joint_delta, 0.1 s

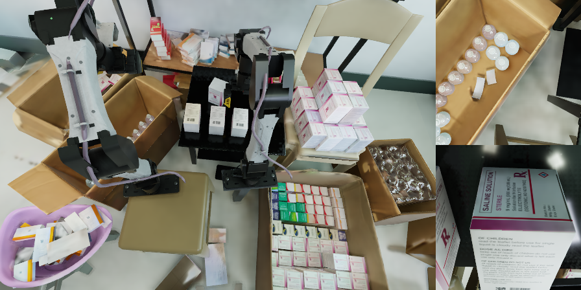R joints 1 109 87 -90 -3 7, 268 -171 115, -37 6 -93, -13 -99 -1, 85. L joints 12 77 99 -84 7 10, 278 223 315, 47 -2 -88, 0 -100 2, 94. Camera -202 -8 790, 41 -8 -91, -9 -99 4

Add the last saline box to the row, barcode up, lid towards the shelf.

R542475555503521425509
